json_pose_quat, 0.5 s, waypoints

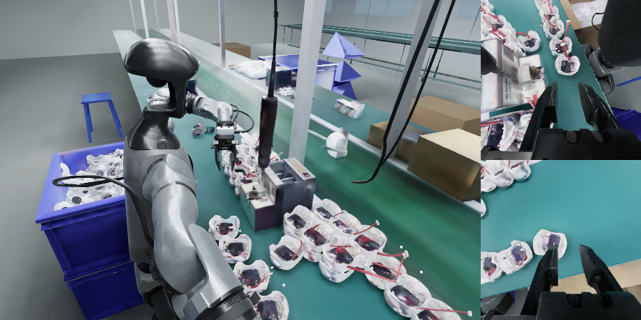R 124 -513 105, 59 -7 -80, -25 -96 -10, 31. L 180 88 160, -22 -68 -70, -95 30 1, 31. Camera -50 -572 583, 34 80 -50, 92 -39 0
{"right": {"position": [0.124, -0.513, 0.105], "rotation": [0.008, -0.940, 0.136, -0.313], "gripper": 0.031}, "left": {"position": [0.180, 0.088, 0.160], "rotation": [0.315, 0.547, -0.742, 0.225], "gripper": 0.031}}

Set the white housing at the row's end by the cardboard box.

{"right": {"position": [0.126, -0.512, 0.117], "rotation": [0.013, -0.936, 0.136, -0.324], "gripper": 0.032}, "left": {"position": [0.180, 0.087, 0.160], "gripper": 0.032}}
